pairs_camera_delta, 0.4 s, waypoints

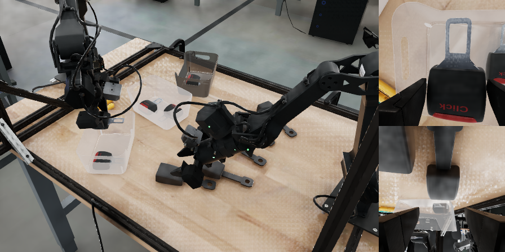R -28 96 871, -75 34 57, -24 66 -71, 59. L -239 -23 929, 14 63 76, -3 77 -64, 51. Camera 705, 0 -76 -65

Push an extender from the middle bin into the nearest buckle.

R: position x=-9 y=+31 z=+29 grip=+1 | L: rotation rx=+0.0 ry=-0.1 rz=+0.0 grip=-40
